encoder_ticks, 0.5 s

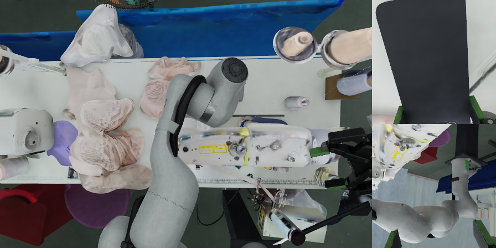R joints -5 19 -24 -86 45 57 30, 491 -281 416, -35 78 -52, -82 -52 -22, 88. L joints -26 63 1 -52 6 102 26, 666 -36 48, -16 20 -97, -79 -61 0, 76. Camera 621 -20 909, -6 6 -100, -1 -100 -6
1992,2261,1774,1067,2555,2697,2385,88,1750,2764,2062,1455,2111,3206,2347,76

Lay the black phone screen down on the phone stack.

1992,2261,1774,1067,2555,2697,2385,88,1750,2774,2063,1455,2110,3217,2345,35
